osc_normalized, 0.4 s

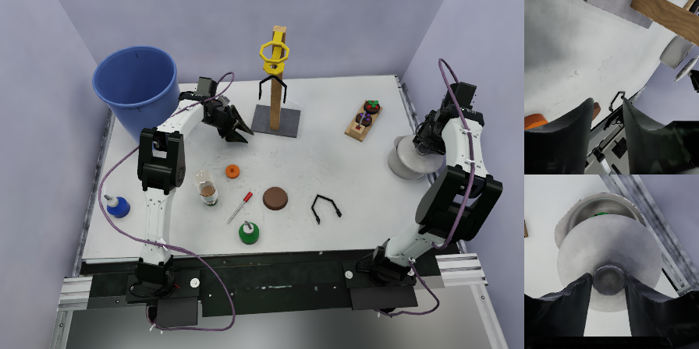R 337 -479 152, 40 -30 -87, -61 -79 0, 38. L 458 55 75, 10 -72 -69, 29 -64 71, 32. Camera -158 35 957, 47 -2 -88, -5 -100 0

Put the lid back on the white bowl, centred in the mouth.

[0.162, -0.068, -0.039, 0.001, 0.003, 0.027, 1.00, 0.000, 0.000, 0.000, 0.000, 0.000, 0.000, 0.31]
